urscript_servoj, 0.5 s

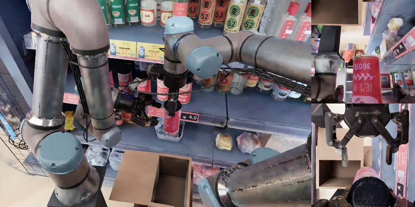R joints 118 -111 126 -106 -90 124, 228 -25 -152, 1 0 -100, 100 -9 1, 65. L joints 51 -65 159 -241 -139 26, 232 23 -195, -5 -94 -34, 100 -5 0, 88. Camera -328 -6 373, 74 6 -67, 8 -100 0
servoj([2.0664, -1.9291, 2.1949, -1.8494, -1.5694, 2.1672]) # right
rq_move(67) # right
servoj([0.8858, -1.1360, 2.7699, -4.2103, -2.4266, 0.4557]) # left
rq_move(0) # left

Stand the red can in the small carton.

servoj([2.1037, -1.9977, 2.3145, -1.9296, -1.6119, 2.2036]) # right
rq_move(184) # right
servoj([1.0608, -1.1934, 2.7887, -4.0648, -2.5446, 0.5911]) # left
